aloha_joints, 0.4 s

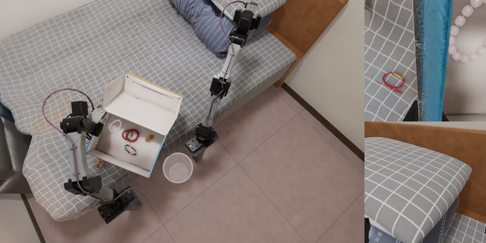R joints -60 131 149 -25 0 0, 323 -868 647, 50 -86 -11, -87 -50 0, 90. L joints -28 98 115 -88 0 32, 312 148 497, 28 -14 -95, -84 -52 -16, 5. Camera -243 28 1460, 31 -23 -92, -60 -80 0
[-0.486, 1.716, 2.004, -1.541, -0.003, 0.557, 0.05, -1.045, 2.279, 2.607, -0.442, 0.001, -0.005, 1.00]

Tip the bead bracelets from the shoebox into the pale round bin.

[-0.599, 1.749, 2.210, -1.406, 0.268, 0.822, 0.00, -1.045, 2.279, 2.607, -0.441, 0.001, -0.005, 1.00]
